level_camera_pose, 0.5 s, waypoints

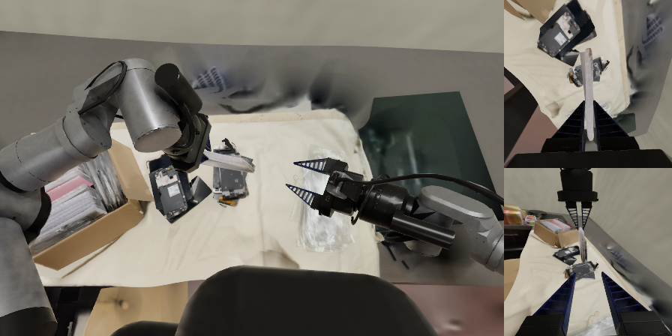R 94 661 217, -88 26 40, 35 -20 91, 51. L -104 648 264, 13 98 15, 27 -18 95, 18. Camera 871, 0 94 33, 100 0 0
R524665304412526540535480591051 L474662316513598515527482595018

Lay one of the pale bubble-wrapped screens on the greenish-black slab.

R517667307411526539534480592051 L486661316515598516533480592000
